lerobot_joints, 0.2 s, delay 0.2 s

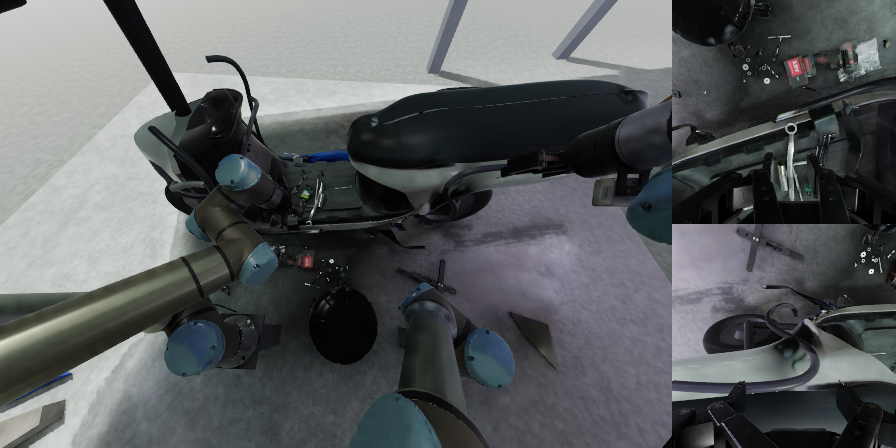R joints 46 -127 110 -96 -72 -41, 374 -409 790, 48 -1 -88, -1 100 -2, 88. L joints 46 -103 131 -136 -86 -26, 410 166 539, 27 -16 -95, 30 95 -8, 37. Camera 65 1 1120, 46 2 -89, 3 -100 -1
{"right_j1.pos": 45.7, "right_j2.pos": -126.7, "right_j3.pos": 110.1, "right_j4.pos": -95.7, "right_j5.pos": -71.5, "right_j6.pos": -40.6, "right_grip.pos": 100, "left_j1.pos": 46.1, "left_j2.pos": -103.5, "left_j3.pos": 131.5, "left_j4.pos": -136.4, "left_j5.pos": -86.2, "left_j6.pos": -26.1, "left_grip.pos": 42}

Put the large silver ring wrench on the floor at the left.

{"right_j1.pos": 45.7, "right_j2.pos": -126.7, "right_j3.pos": 110.1, "right_j4.pos": -95.7, "right_j5.pos": -71.5, "right_j6.pos": -40.6, "right_grip.pos": 100, "left_j1.pos": 51.7, "left_j2.pos": -80.9, "left_j3.pos": 126.0, "left_j4.pos": -152.7, "left_j5.pos": -89.9, "left_j6.pos": -17.8, "left_grip.pos": 42}
